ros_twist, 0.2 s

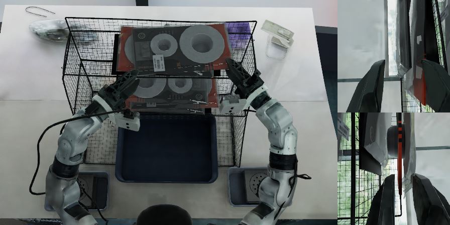R 447 -151 394, 81 58 3, -1 -4 100, 20. L 403 76 408, 73 -69 -2, 1 4 -100, 40. Camera -1 4 1147, 39 -1 -92, -1 -100 1

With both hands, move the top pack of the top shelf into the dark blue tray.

right_twist: {linear: {x: 0.002, y: 0.002, z: -0.001}, angular: {x: 0.00, y: 0.00, z: 0.00}}
right_gripper: {position: 0.000}
left_twist: {linear: {x: 0.020, y: -0.022, z: 0.000}, angular: {x: 0.00, y: 0.00, z: 0.00}}
left_gripper: {position: 0.040}
